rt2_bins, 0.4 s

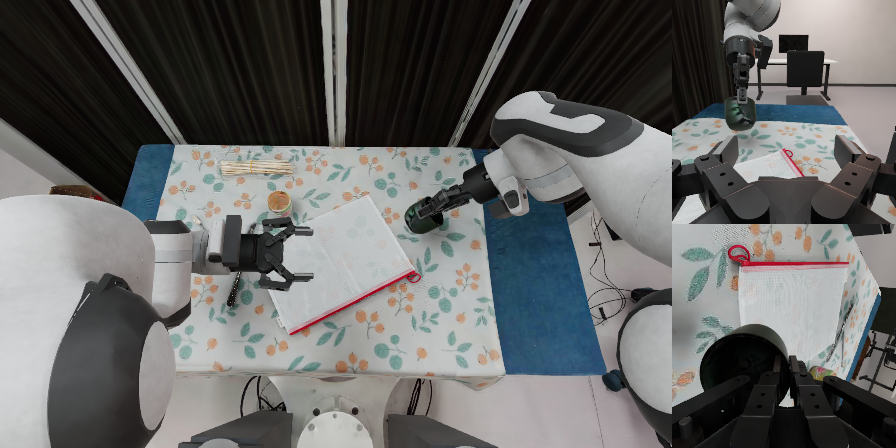R 532 -175 150, -17 71 -69, -33 62 72, 6. L 419 74 181, 5 -99 -13, -100 -5 1, 85. Camera 189 10 864, 40 2 -92, 3 -100 -1

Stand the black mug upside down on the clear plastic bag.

0 114 154 134 160 141 119 255 131 123 123 116 127 128 0
